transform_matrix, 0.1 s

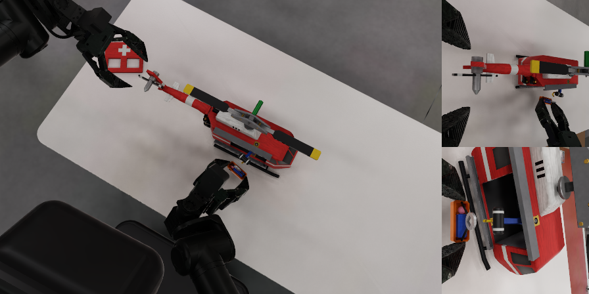R 398 -41 54, 75 -17 -64, -22 -97 0, 56. L 468 282 178, 3 -72 -70, -100 -4 0, 76. Camera 168 -121 1179, 23 13 -97, 49 -87 0
right matrix: 0.624 -0.224 0.749 0.398 -0.139 -0.975 -0.175 -0.041 0.769 0.005 -0.639 0.054; gripper: 0.056
left matrix: 0.031 -0.999 0.027 0.468 -0.697 -0.041 -0.715 0.282 0.716 0.004 -0.698 0.178; gripper: 0.076

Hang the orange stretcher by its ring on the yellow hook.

right matrix: 0.625 -0.223 0.749 0.406 -0.140 -0.975 -0.173 -0.043 0.768 0.004 -0.640 0.055; gripper: 0.015
left matrix: 0.031 -0.999 0.028 0.468 -0.698 -0.042 -0.715 0.282 0.716 0.003 -0.699 0.178
